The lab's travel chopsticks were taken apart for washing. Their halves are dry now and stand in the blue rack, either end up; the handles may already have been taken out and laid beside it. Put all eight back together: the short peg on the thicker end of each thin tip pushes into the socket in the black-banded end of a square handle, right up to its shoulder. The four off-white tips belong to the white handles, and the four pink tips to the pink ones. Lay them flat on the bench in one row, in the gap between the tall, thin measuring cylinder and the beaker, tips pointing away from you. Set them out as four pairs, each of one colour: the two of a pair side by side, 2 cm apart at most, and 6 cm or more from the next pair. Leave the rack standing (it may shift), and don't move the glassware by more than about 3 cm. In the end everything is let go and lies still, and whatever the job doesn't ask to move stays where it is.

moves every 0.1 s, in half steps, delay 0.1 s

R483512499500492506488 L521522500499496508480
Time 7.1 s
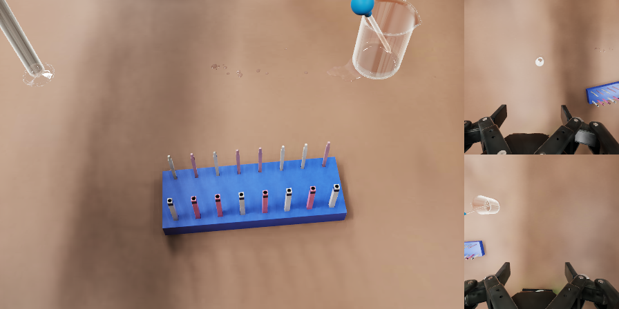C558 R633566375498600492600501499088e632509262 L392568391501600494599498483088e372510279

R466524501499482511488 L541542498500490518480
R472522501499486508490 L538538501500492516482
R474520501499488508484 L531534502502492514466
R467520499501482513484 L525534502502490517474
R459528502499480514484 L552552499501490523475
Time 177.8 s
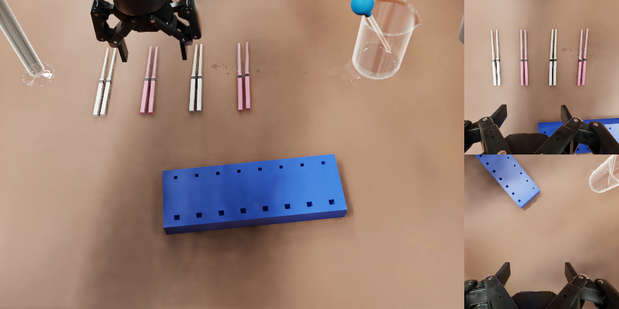C558 R571618326501600500558500582088e611512219 L463642380499600500600501501088e405524289

hold
hold
hold
hold
hold
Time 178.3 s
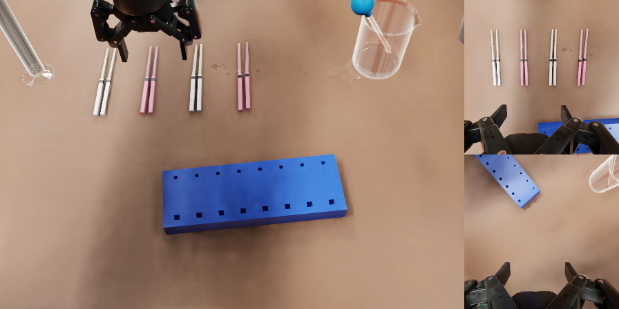C558 R571618326501600500558500582088e611512219 L463642380499600500600501501088e405524289

hold
hold
hold
hold
hold
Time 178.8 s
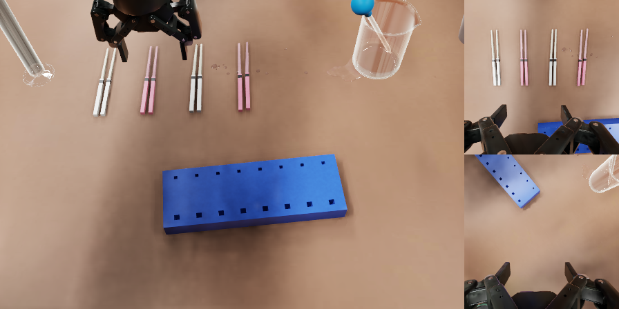C558 R571618326501600500558500582088e611512219 L463642380499600500600501501088e405524289

done
